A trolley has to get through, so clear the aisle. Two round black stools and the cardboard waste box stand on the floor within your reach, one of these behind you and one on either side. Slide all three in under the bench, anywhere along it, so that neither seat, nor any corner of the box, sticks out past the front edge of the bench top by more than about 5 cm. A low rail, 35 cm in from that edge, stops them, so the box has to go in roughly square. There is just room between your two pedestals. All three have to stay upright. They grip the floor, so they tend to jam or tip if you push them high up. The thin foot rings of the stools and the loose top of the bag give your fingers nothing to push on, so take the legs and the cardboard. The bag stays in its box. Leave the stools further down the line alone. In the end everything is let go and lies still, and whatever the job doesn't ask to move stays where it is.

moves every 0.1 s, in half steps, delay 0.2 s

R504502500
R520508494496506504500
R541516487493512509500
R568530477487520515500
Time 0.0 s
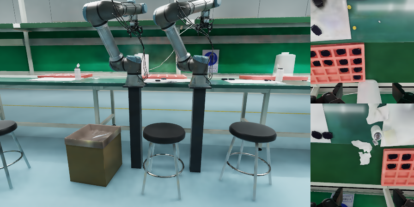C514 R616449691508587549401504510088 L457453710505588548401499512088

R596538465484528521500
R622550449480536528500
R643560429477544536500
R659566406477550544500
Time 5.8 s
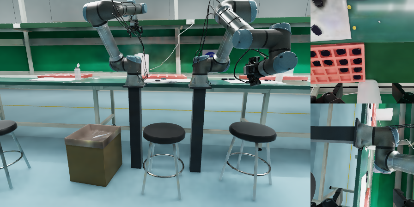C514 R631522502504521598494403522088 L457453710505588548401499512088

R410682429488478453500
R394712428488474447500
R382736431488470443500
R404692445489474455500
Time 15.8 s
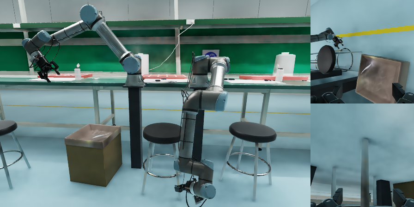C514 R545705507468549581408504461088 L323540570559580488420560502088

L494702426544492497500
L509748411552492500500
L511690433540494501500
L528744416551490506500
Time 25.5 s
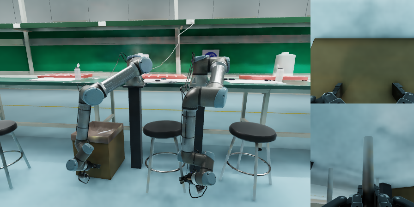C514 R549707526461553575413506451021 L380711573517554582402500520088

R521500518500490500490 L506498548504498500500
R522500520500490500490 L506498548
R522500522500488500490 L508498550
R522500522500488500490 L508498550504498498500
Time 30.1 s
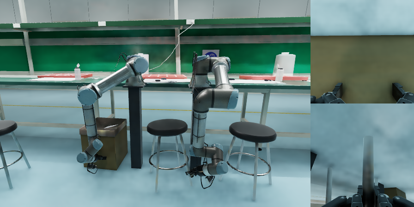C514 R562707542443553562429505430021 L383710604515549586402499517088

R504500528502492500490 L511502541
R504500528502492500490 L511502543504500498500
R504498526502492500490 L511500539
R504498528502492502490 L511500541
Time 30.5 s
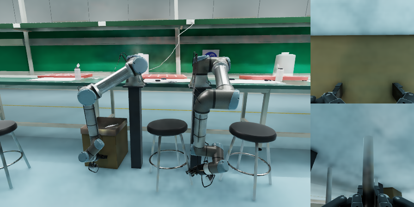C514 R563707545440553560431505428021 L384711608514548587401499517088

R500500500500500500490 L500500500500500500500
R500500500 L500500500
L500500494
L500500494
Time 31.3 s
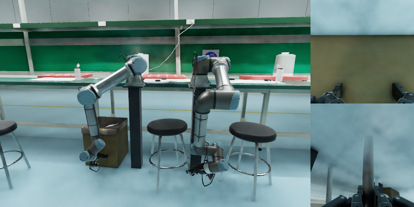C514 R563707547440553560432505427021 L385710611514547587401500517088

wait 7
L500500502
R500500502500498500490 L500500504
R500500504 L500500506
R501498508500496500490 L503498508
R501498512 L503498510
R501498516502494500490 L505496516
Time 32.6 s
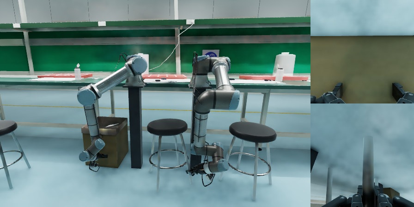C514 R563707546440553559432505427021 L384710611514548587401499517088

R504498520502494500490 L506494520
R504500526502492500490 L508492523502500500500
R504500532502490502490 L508490527
R504500532502492502490 L508492531504498500500
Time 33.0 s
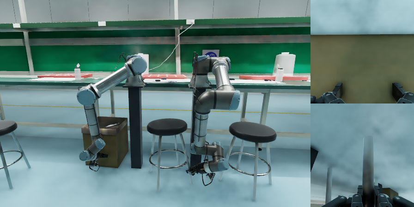C514 R563707547439553558434505425021 L384710612514548587401499517088

R502500530502492502490 L509494533
R502498526502494502490 L509496535
R502498524502494500490 L513498537
R502498522502494500490 L513498537
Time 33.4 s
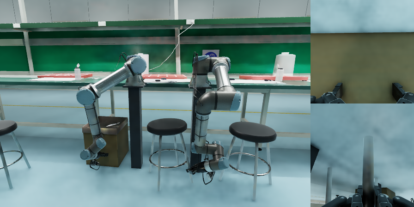C514 R564707550437553556436505423021 L384709615514547587401499516088

R502500522502494500490 L513500537502498498500
R500500522 L513500537
R500500522502494502490 L513500537504498498500
R500500522 L513498537
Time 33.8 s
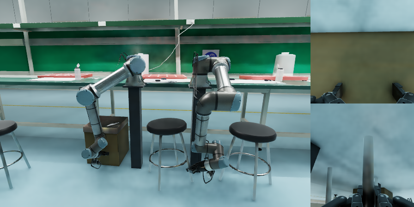C514 R564707552435553555438505422021 L385709619513546588401499516088

R500500522502494502490 L515498537
R500500522 L515498537
R500500522502494500490 L513500537
R500500522 L513500537504500498500
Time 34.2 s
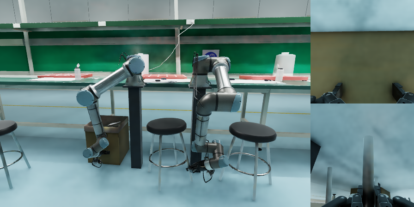C514 R564707554434553554439505421021 L385708623513545588401499515088

R500500522500494500490 L513500537
R500500522 L513500537
R500498522500494502490 L513500537
R498498522 L511498535502498498500
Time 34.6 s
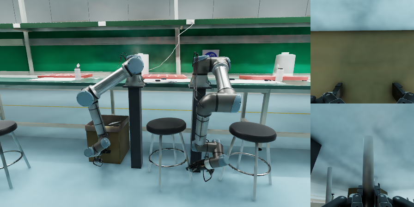C514 R564707556433553552441505419021 L386708628513544589401499515088

R498498522502494502490 L511498535
R498498522 L511498535
R498500522 L513498535504498498500
R498500522502494500490 L513500537
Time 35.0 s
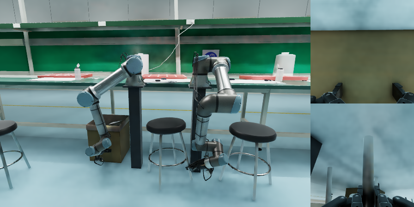C514 R564707558432553551442505418021 L387708632513544589401499515088

R498500522 L513500537
R498500524 L511500537
R498498522502494502490 L511500535
R498498522 L511500535502498500500
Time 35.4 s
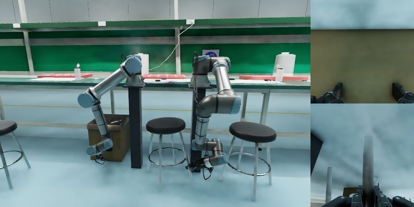C514 R564707560431552550444505417021 L388708636512543590401499514088

R496498522 L511500535
R500500500500500500490 L500500500500500500500
R500500500
L499502484
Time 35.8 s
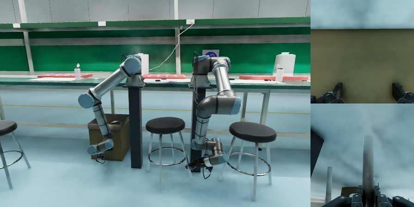C514 R564707562430552549446505416021 L388708639512542590401499514088

L499502486
L499502488
L501500492
L502500496
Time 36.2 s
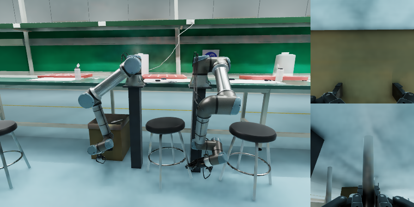C514 R564707562430552549446505416021 L388707639512542590401499514088

hold
hold
hold
L500506496
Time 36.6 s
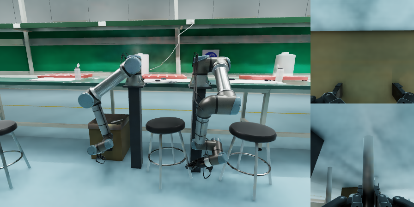C514 R564707561430552549445505417021 L388708638512542590401499514088

R500500502 L499512492
R498500506500498500490 L499524490
R497500508 L497532488
R495500512500496500490 L501542490
R493500519500494500490 L501546492
R492498523502492502490 L502548494
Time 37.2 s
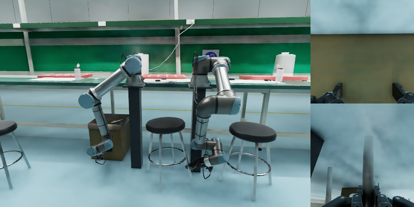C514 R564707562430553549445505416021 L388710637512542590401499514088

R490498527502492502490 L504548496
R490498527502492502490 L504550500
R490498529500492502490 L504550502
R490498529500492502490 L504548504
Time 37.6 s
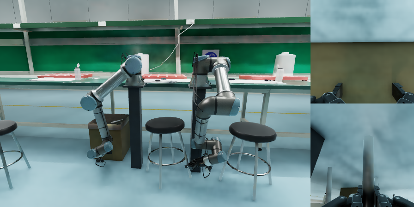C514 R563707564429553547447505415021 L387715636512542590401499514088

R488498529500492502490 L503544508
R490502529500492502490 L503534510
R490504527502492502490 L503526512
R494510523502492504490 L505518512
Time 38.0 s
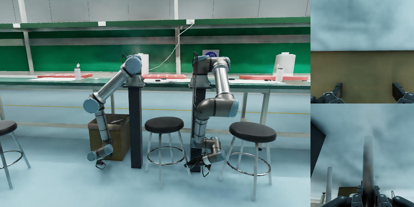C514 R562707566428552545449505414021 L388720636512542590401499514088

R495516518502494506490 L505510512
R499520514503496508490 L505506516
R503524510503496510490 L505502518
R504522506503498510490 L506500522
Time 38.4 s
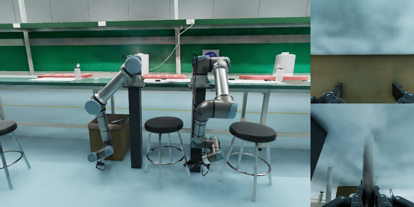C514 R561708570426551543452505412021 L388723637512543590401499514088

R504522504503498508490 L506500524
R502518502502498506540 L506498526
R502514500500498504540 L506498526
R500510500500498504540 L506498526
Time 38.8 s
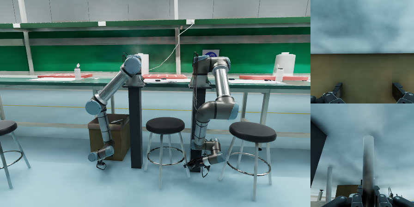C514 R562711570424549543452504412021 L388723639512543590401499514088

R500508500500498502540 L506498528
R500506500500500502540 L506498528
R500504502500500502540 L506498528
R502500500500500500533 L506498528
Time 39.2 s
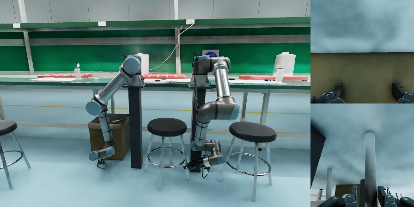C514 R562712570423547543453504412048 L388723642512543590401499514088

R504498500500500500527 L506498526
R508494493500498500526 L508498525
R513492491500500500517 L508500525
R500500500 L500500500
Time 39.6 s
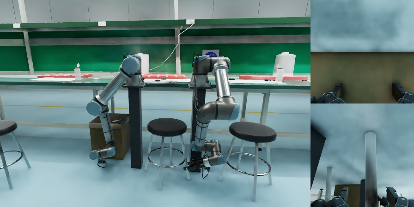C514 R562712570423547543453504412077 L389722645512543590401499514088

R500500500
hold
L500500494
L498498496
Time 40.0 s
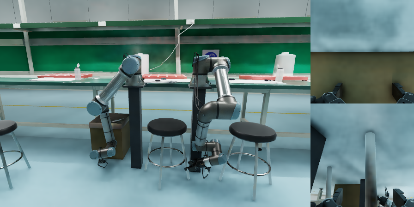C514 R563712570423547543453504412088 L389722646512543590401499514088

hold
hold
hold
hold
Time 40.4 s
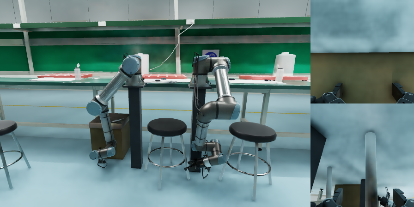C514 R563712570423547543453504412088 L389722645512542590401500514088

hold
R504496496 L502498496
R510494493 L503496488
R515490485 L504492478
R520486476 L504488470
R522484470 L503486464
R519484466 L505484460
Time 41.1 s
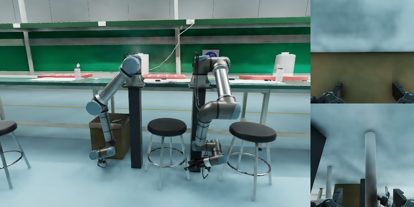C514 R563711569423547543453504412088 L389722644512542590401499514088

R515484463 L505482460
R513486459 L505482458
R509488457 L505482458
R505490456 L505482458
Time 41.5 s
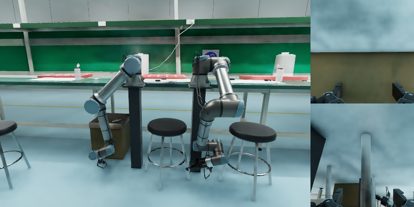C514 R565710566423547543453504412088 L389720639512542590401499514088

R503490456 L505482458
R498492454 L505482458
R496494452 L507482457
R496494452 L507482455
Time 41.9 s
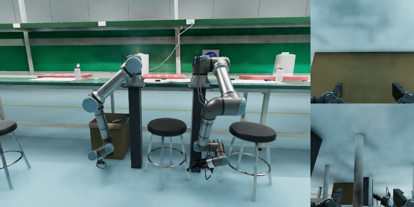C514 R566708561423547543453504412088 L390718634512542590401499514088

R494496452 L507482455
R492496452 L505482456
R490496453 L505482458
R488496453 L505482458
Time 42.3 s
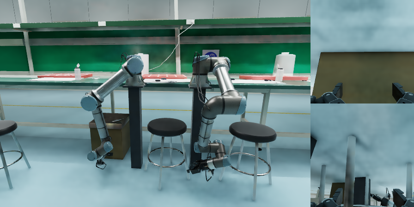C514 R565708556423547543453504412088 L390715629512542590401499514088

R488494453 L505482458
R489496455 L507482457
R491496463 L506486467
R489496465 L506488469
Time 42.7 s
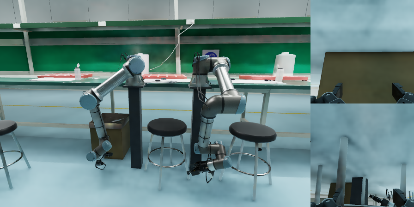C514 R564707551423547543453504412088 L391713624512542590401499514088

R489496467 L504488472
R490498469 L504490472
R490498469 L504490474
R492498471 L504490474
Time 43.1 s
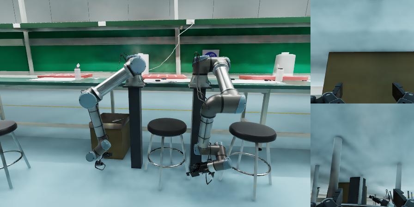C514 R563707547423547543453504412088 L391712621512542590401499513088

R492498473 L504490476
R492498475 L502490478
R492498477 L502492480
R492498477 L503492482
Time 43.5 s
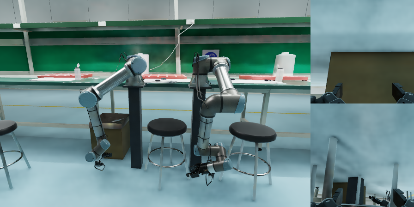C514 R562707544423547543453504412088 L391710618512542590401499513088

R494498478 L503494482
R494498480 L503494484
R495498482 L503494486
R495498482 L503494486
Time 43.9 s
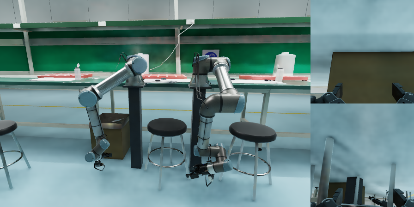C514 R561707542423547543453504412088 L392709615512542590401499513088

R495498484 L503496488
R497498486 L501496490
R497498486 L501496490
R497498486 L501496492
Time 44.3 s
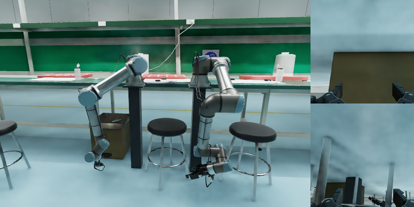C514 R560707540423547543453504412088 L392709614512542590401499513088

R497498486 L501496492
R497498488 L501498492
R497498488 L501498492
R497498488 L501498492
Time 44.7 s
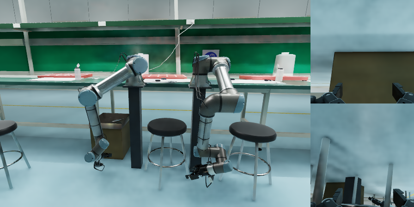C514 R560707539423547543453504412088 L392708613512542590401499513088

R497498488 L501496492
R495498486 L501496492
R495498486 L503496492
R495498486 L503496490
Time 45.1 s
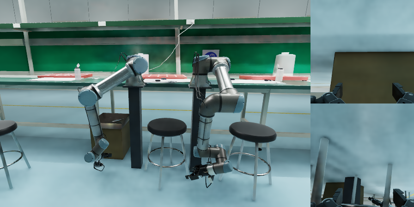C514 R560707538423547543453504412088 L392708612512542590401499513088

R497498490 L501498492
R499498492 L502498494
R500498494
R500498494
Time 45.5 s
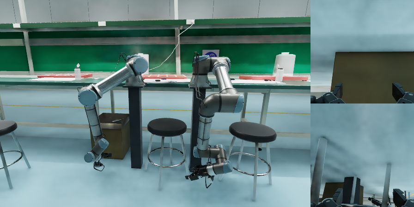C514 R559707538423547543453504412088 L392707611512542590401499513088

R500498494
R500498496
hold
hold
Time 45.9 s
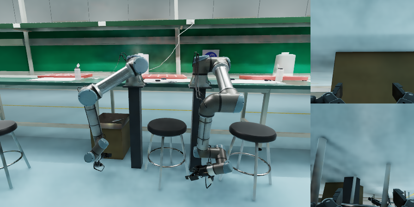C514 R559707537423547543453504412088 L392707611512542590401499514088

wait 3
R504504500498502500500
R517516493492506497500
R539536479483514493500
R567558463473526488500
